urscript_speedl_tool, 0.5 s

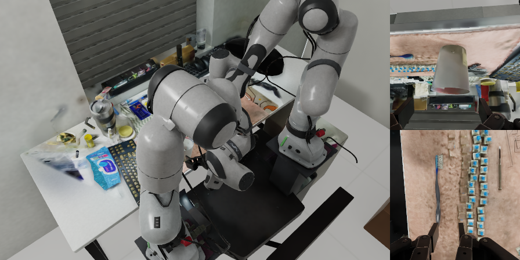R 105 1063 982, 0 100 0, -63 0 77, 32. L 4 1037 735, -48 53 70, -82 0 -57, 88. Camera 1176, 0 77 64, 100 0 0

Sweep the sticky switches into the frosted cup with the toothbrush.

speedl(in_tool([0.000, -0.001, 0.001, 0.00, 0.00, 0.00]), a=5) # right
rq_move(163) # right
speedl(in_tool([0.000, 0.001, 0.001, 0.00, 0.00, 0.00]), a=5) # left
rq_move(0) # left
